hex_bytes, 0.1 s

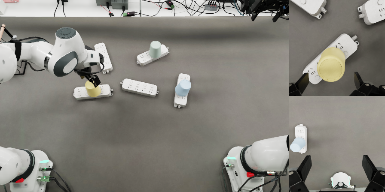R 516 607 612, -2 100 -6, 100 1 -5, 88. L -269 893 457, 1 100 -6, 83 -4 -56, 88. Camera 1034, 2 92 39, 100 -2 0

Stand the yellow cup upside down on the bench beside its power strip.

8008008008008008000008017FF81680080080001A
